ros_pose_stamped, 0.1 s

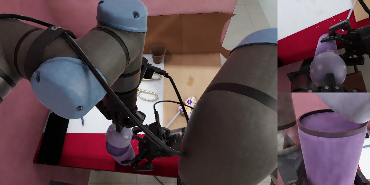R 204 119 92, -17 91 -38, 98 19 0, 72. L 230 108 264, -24 10 -97, -27 -96 -4, 0. Camera 75 -3 753, 47 14 -87, 15 -99 -7
right_pose: {position: {x: 0.2038, y: 0.1189, z: 0.0920}, orientation: {x: -0.530, y: -0.638, z: -0.355, w: 0.431}}
right_gripper: {position: 0.0720}
left_pose: {position: {x: 0.2295, y: 0.1082, z: 0.2639}, orientation: {x: -0.982, y: 0.132, z: 0.127, w: 0.036}}
left_gripper: {position: 0.0002}

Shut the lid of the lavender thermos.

right_pose: {position: {x: 0.2038, y: 0.1189, z: 0.0920}, orientation: {x: -0.531, y: -0.638, z: -0.355, w: 0.431}}
right_gripper: {position: 0.0314}
left_pose: {position: {x: 0.2195, y: 0.1124, z: 0.2602}, orientation: {x: -0.982, y: 0.132, z: 0.128, w: 0.037}}
left_gripper: {position: 0.0003}
